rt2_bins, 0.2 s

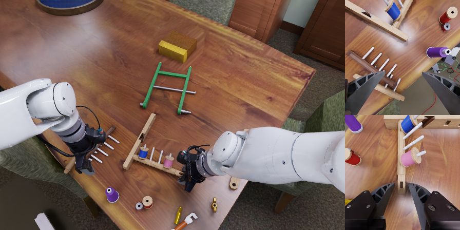R 399 72 20, 4 47 -88, 100 -7 0, 30. L 339 356 80, -1 -13 -99, -91 -40 6, 82. Camera 84 6 804, 56 18 -81, 30 -95 0

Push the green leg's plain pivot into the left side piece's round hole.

0 128 128 128 127 130 130 255 128 128 128 128 128 128 1
